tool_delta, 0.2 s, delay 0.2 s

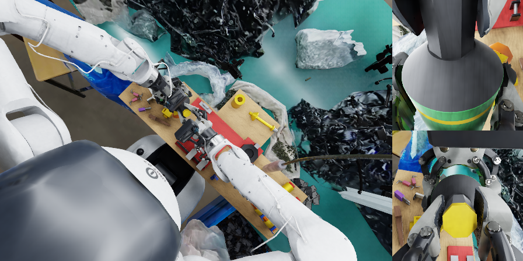R -43 696 134, -64 14 75, 70 -29 65, 28. L -56 757 172, 59 73 -34, -70 26 -66, 80. Camera 985, 0 100 8, 100 0 0

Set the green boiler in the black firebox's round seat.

R502500500500500501512 L500500500500500500460
